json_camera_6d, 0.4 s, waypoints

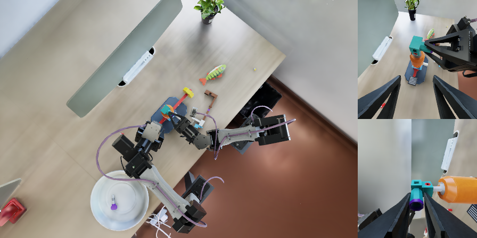R -33 -20 938, -72 -69 8, 6 5 100, 24. L -97 38 920, 35 -62 71, 90 44 -5, 59. Camera 1176, 0 -10 -100
{"right": {"position": [-0.033, -0.020, 0.938], "rotation": [0.690, -0.724, -0.005, 0.063, 0.053, 0.997], "gripper": 0.024}, "left": {"position": [-0.097, 0.038, 0.920], "rotation": [0.279, -0.653, -0.704, 0.896, 0.441, -0.054], "gripper": 0.059}}

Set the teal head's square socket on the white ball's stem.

{"right": {"position": [-0.033, -0.019, 0.941], "rotation": [0.688, -0.725, -0.021, 0.084, 0.051, 0.995], "gripper": 0.046}, "left": {"position": [-0.097, 0.039, 0.919], "rotation": [0.281, -0.647, -0.709, 0.893, 0.446, -0.053], "gripper": 0.060}}
